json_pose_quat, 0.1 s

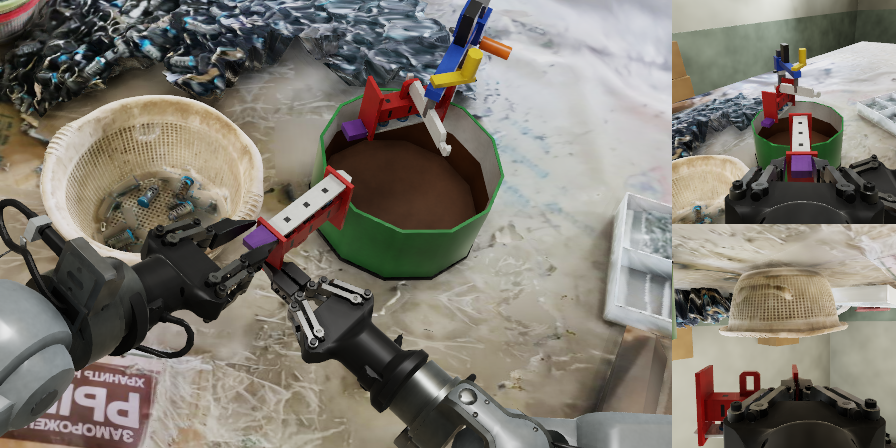R 433 130 153, 75 67 -1, -67 75 0, 5. L 424 140 211, 63 -67 -39, -74 -67 -3, 31. Camera 9 197 851, 55 -17 -82, -9 -99 14
{"right": {"position": [0.433, 0.130, 0.153], "rotation": [0.658, -0.254, 0.663, 0.251], "gripper": 0.005}, "left": {"position": [0.424, 0.140, 0.211], "rotation": [0.212, 0.761, -0.344, 0.507], "gripper": 0.031}}

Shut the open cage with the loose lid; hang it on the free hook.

{"right": {"position": [0.432, 0.131, 0.154], "rotation": [0.658, -0.255, 0.662, 0.253], "gripper": 0.000}, "left": {"position": [0.419, 0.140, 0.215], "rotation": [0.215, 0.760, -0.345, 0.507], "gripper": 0.032}}
